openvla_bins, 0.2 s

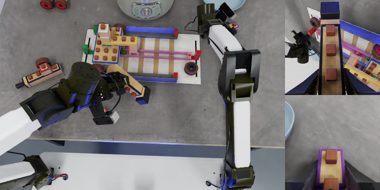R 370 -276 934, 77 -19 61, 47 82 -34, 31. L -60 -44 647, 54 -29 79, -80 12 58, 31. Camera 795, -1 -35 -94

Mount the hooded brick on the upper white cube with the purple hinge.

128 126 114 129 128 128 0 128 128 128 128 128 128 0
